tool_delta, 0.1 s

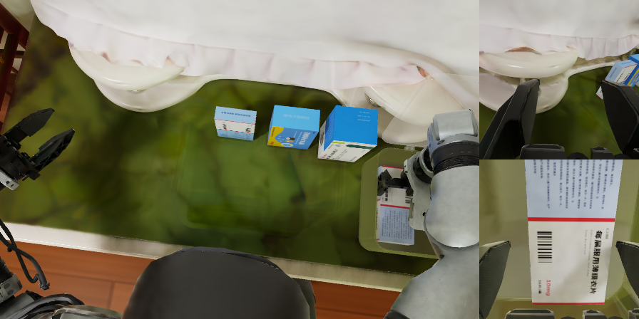R 288 670 97, -2 98 -22, -99 1 13, 81. L -270 535 181, 70 10 71, 71 -22 -67, 50. Camera 702, 0 97 23, 100 0 0

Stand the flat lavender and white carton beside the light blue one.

R495499511500500501501 L500500500500500500501
